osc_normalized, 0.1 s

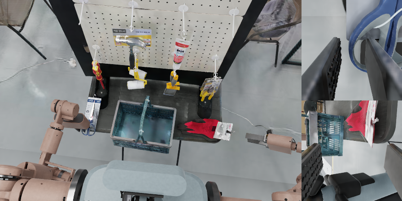R 373 -468 146, 25 86 -45, 2 -46 -89, 60. L 377 377 19, 0 -12 -99, -2 -99 12, 21. Camera -27 -12 1422, 40 3 -92, 9 -100 1

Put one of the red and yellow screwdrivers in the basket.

[0.000, 0.000, 0.000, 0.000, 0.000, 0.000, -0.47, -0.002, 0.000, 0.032, 0.000, 0.000, 0.000, 0.46]
